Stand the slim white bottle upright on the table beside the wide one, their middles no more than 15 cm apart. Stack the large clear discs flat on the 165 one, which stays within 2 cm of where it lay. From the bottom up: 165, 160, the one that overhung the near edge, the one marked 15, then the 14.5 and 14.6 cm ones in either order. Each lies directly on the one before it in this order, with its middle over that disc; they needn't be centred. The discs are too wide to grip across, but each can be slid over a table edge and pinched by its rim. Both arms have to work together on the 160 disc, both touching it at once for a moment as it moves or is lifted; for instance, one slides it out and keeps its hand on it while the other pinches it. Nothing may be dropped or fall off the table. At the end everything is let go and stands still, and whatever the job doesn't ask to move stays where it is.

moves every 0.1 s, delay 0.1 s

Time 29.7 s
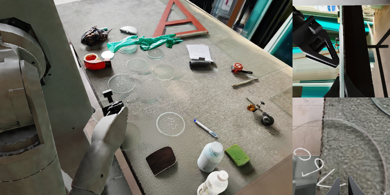C550 R454698399469573560589499546010e442658261 L431699397594502466499600501005e330619469

R502484489 L497499500
R512471483501498498500 L499489503
R520461478504497495500e510488477 L500478505e491486503
R521468475507496492500e507484471 L502467511e490476510
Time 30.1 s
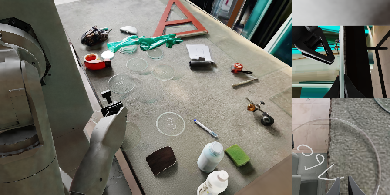C550 R456692394469574560588498547010e443656256 L431697394594501465498600499005e329618470

R515480476509495491500 L501467518501498502495
R505490479507494493500 L501472519501498503495
R507492480506495494500 L506482530501498504495
R511490483508495492500 L511491539501498505495
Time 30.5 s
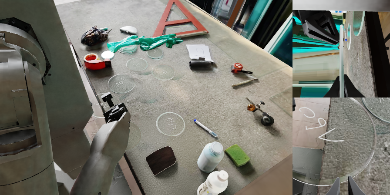C550 R463685385474571565584484552010e445650245 L431685397594504465496600499005e327608475

R511490483508495492500 L513495544501498506495
R505494487504496495500 L510495533502498503495
R502495488504496496500 L509495531501498504495
R507491487507496493500 L511495535500498506495e502479511
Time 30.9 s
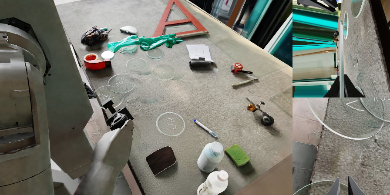C550 R467683379477568570579471554010e447643237 L435684410594511466488599499005e329600481

R508490484508496492500 L513494541500498506495e503476512
R504496486504497495500 L508495533502498503495
R502496487504497494500 L506498530501498505495
R503493487507497492500 L508497532499498506495
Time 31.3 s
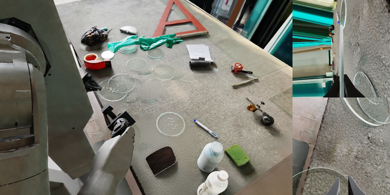C550 R471681374481564575574459554010e448636229 L440682421593517467481598499005e331593485

R502494483507496491500 L513494541500497506495
R500499486502497494500 L512493535503498502495
R499498488503497494500 L512493535502498503495
R500496487505498491500 L511495536500498505495
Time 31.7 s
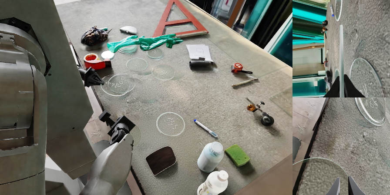C550 R472680369485560579567448553010e449629223 L443681431592524468474597498005e333586488

R499497483506498490500 L513495542501497506495
R495500486502497494500 L511494535503498503495
R494500485503498492507 L510500532502498502495
R496498481506498486507 L509509530500498504495
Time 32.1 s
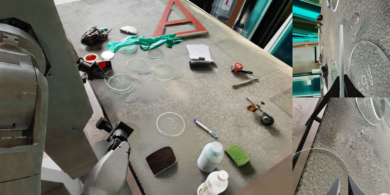C550 R473680363491556582559436550012e448621217 L446680442590530468468595498005e335581490

R490501475507498484508 L507515524500497503495
R484507471505498485505 L506516516501497500495
R484505474505499485508e512464483 L505508508500497499521
R487506474505500484506e520466486 L504502505500498499521
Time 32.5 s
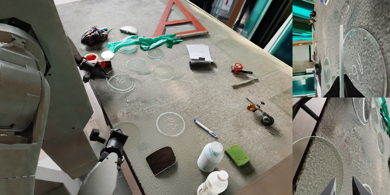C550 R471679355503548588541419542021e448609210 L447686447589533468464593497007e335583490

R489504474505499483507 L502503507501498503516
R492505473504499483505 L502505509501498507500
R489506476504500485507e516481495 L503507509500498512500
R489505478505500487505e520485498 L504508509499498514500
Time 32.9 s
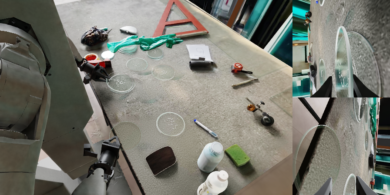C550 R467681345515538591520408535030e452599206 L447688445586539468458590496024e335585490

R495503484503498489500 L506507510499498515500
R507500491502500490500 L506508510499498515500
R502499497502500496500e516497502 L496503508500498509500
R499497501e520498503 L485498507501498504500
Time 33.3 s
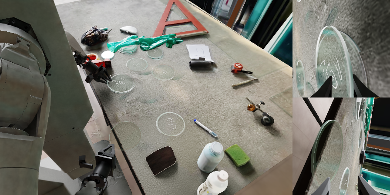C550 R465683338519532593506405532033e457595205 L448693446576555466440580495024e336583491

R501497503 L482490507501498502500
R513494504501501497500 L484485508501498502500
R508496504e515499503 L490483508
R501497502e516498504 L492487509501497501500
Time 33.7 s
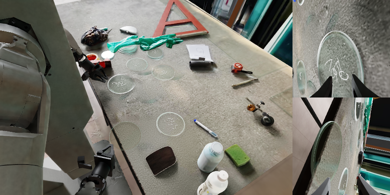C550 R465683338519531593506405531033e461595206 L443688445575556466439579495024e336575492

R502498502 L495491509501497501500
R509497502 L497492508
R503499501 L498493508
R494501499e510498502 L498493509
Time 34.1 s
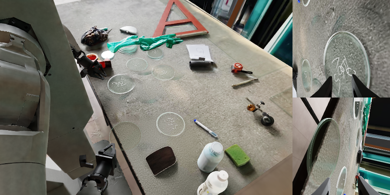C550 R466682339520531593505405530033e465594207 L442682445576556466439579494024e337569494

R496501499e511498502 L498494510
R504499501 L498494509
R508498502 L499495509
R497501499 L499498508
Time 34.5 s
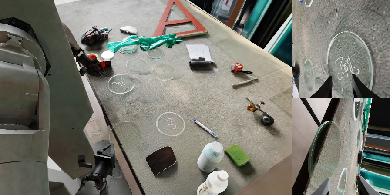C550 R466682339520530593505405530033e466594207 L441680445576556466439579495024e338566494

R493502498 L499500509
R497501499 L499501509
L499501508
L500502508
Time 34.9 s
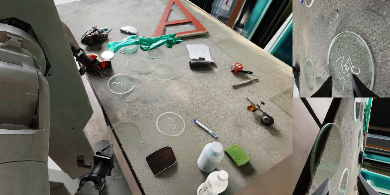C550 R464683339519531593506405531033e466594207 L441680445576556466439579495024e338565494

L500502508
L499501507
L499501505
L500501503
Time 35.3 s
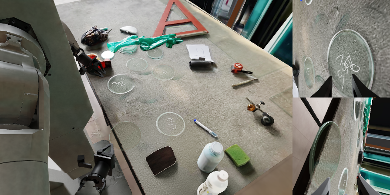C550 R465683339519531593506405530033e467594207 L441680447576557467439579494024e338565494

hold
hold
hold
R500506500503500499500 L510499505502501503500
R500512500506500499500 L519497509504502505500
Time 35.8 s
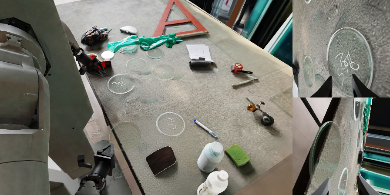C550 R465682339519529594505404528033e465596208 L441681448574559468436577495024e338565494

R499520499509500498500 L530493512506502505500
R496524500511500498500 L537491513507503505500
R497523501510500498500 L534493510506503505500
R499521504510500498500 L534495510505502505510
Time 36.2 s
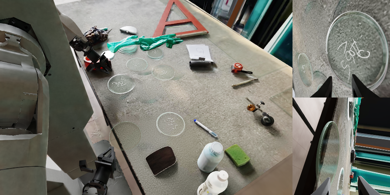C550 R465690338520515597503401515033e459605210 L452679454567569472429570505024e339570494

R500519506510500498500 L535498512506502507510
R500520508510500498500 L538498513506503507506
R499514506506500499500 L527496506503502502500
R500507511 L526497506504502502510
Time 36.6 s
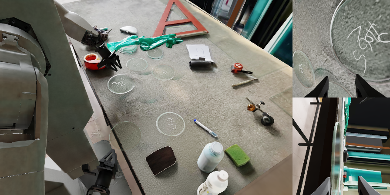C550 R465697340521503598500400503033e452614213 L465678460560577477423563512033e341582494

R501502515502499500500 L527502510506503506510
R503501518e488516508 L538500514507503506506
R502501513e487512506 L532494505503502501500
R501501511501501500493 L530495506503502502509
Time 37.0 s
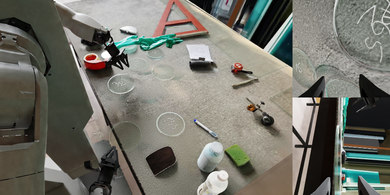C550 R468696346521499598498400499033e449619216 L475679464552584481418555519042e346596492

R496503510500500501493 L529500512506503506509
R497503513 L539499516508503506506
R498501510 L532495503503502501500e523533492
R499500505500499500473 L529496504503502502510e525530492
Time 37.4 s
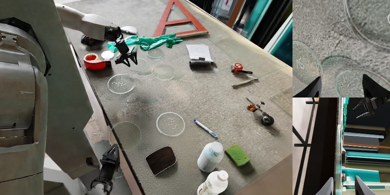C550 R467697348521500598500400500026e447622217 L484680469544589486415546525050e355607490

R499501501500499500473 L526504509506503507509
R498500500500499500487 L536501517508503507505
L532494505503502502500
R498497502e492501500 L530494506504502502510
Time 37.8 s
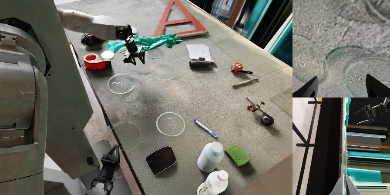C550 R467699349521502598500400502005e446623218 L494681473536593492412536531059e367617488

R499498501e491501500 L528500513506503507510
L536500517508503508506
R498500500 L532494504504502502500
R499500500 L530494504504502502510
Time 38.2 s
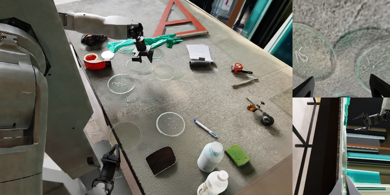C550 R467698349520501598499400501005e445623218 L503681478526596498410525536067e381623486

L528500512506503506510
L535501519508503508506
L531494505504502503500
L531494504504502503509
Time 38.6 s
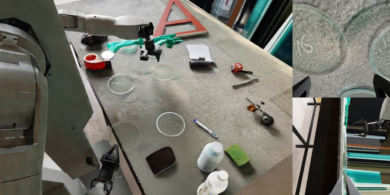C550 R466698349520501598500400501005e445623218 L514682483518598505410515540077e395626484

Re493501500 L529500510506503506509
Re492501500 L534502518508503508506
R498501500 L528495505504503503500
R497501500 L528497502502502501505
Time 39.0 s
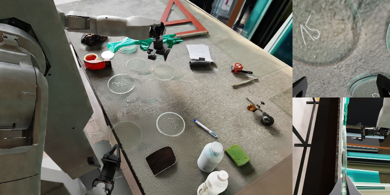C550 R468698349521501598499400501005e443623218 L524682488510599512410504544085e409626481

L523505506502502502505
L520509511503501503500
L518505506502501502500
L518502501
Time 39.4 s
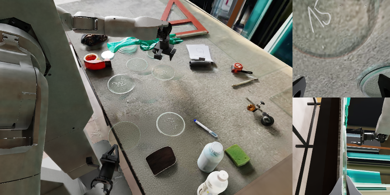C550 R466698349520501598500400501005e443623218 L531685492506599516411498545089e419626478

L514503501
L509505502
Re493501500 L507506502
Re492501501 L507505501
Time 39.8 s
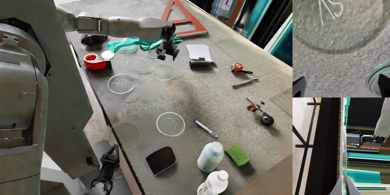C550 R467698349520501598500400501005e443623218 L535686493506599516411499545089e424625476

L508503500e509496499
L508503500e509496499
L507501501
L505501500
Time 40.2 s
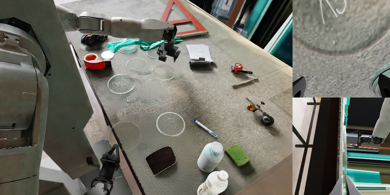C550 R467698349520501598500400501005e441623218 L537689494506599516411498546089e426625476

L503499498
L502499498
L501500498
L501499498
